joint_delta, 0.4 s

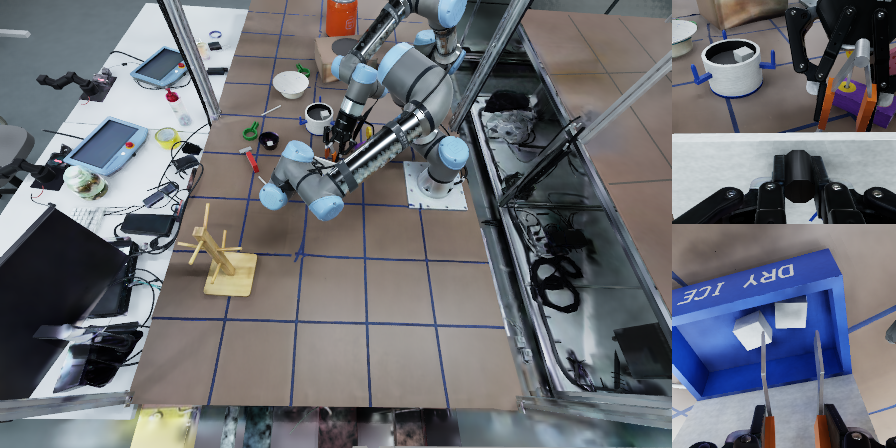R joints 140 -50 72 -145 -89 -186, 453 380 173, 32 44 -84, -82 57 -1, 43. L joints -54 -122 -76 -127 61 163, 525 439 194, -30 -81 -50, -94 34 0, 21. Camera 467 1124 1014, -4 -47 -88, -100 -2 5

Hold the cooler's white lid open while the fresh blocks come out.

R500511486524503500499 L500500500500500500479
